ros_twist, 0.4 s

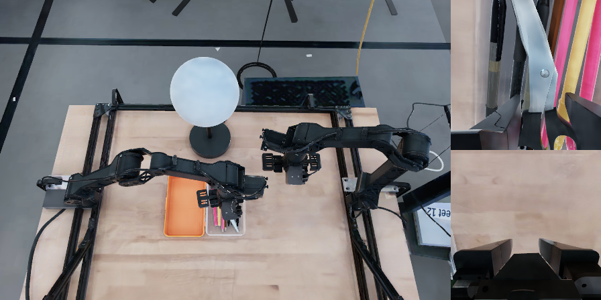R 89 -208 81, 0 0 -100, 1 -100 0, 35. L -4 -7 31, 1 0 -100, -17 99 0, 34. Camera -295 6 1051, 42 -1 -91, 1 -100 1

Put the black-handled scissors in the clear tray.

right_twist: {linear: {x: 0.000, y: 0.000, z: 0.000}, angular: {x: 0.00, y: 0.00, z: 0.00}}
right_gripper: {position: 0.036}
left_twist: {linear: {x: 0.000, y: 0.038, z: 0.086}, angular: {x: 0.00, y: 0.00, z: 0.00}}
left_gripper: {position: 0.035}
